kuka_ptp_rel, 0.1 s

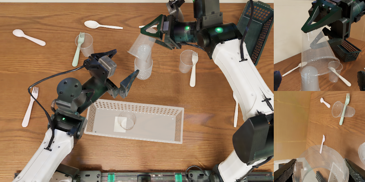R joints 15 104 95 -35 -53 37, 418 -5 290, 21 88 -43, 14 -46 -88, 54. L joints -19 64 31 32 28 -1, 325 65 287, 70 -71 -3, -71 -70 3, 90. Camera 25 35 904, 33 -1 -94, 0 -100 1

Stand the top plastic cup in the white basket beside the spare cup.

R: PTP_REL {A1 -0.29, A2 0.06, A3 -0.20, A4 0.12, A5 -0.96, A6 3.76}
R: GRIP(53.6)
L: PTP_REL {A1 -0.03, A2 0.05, A3 0.00, A4 0.06, A5 -0.03, A6 0.00}
L: GRIP(90.9)
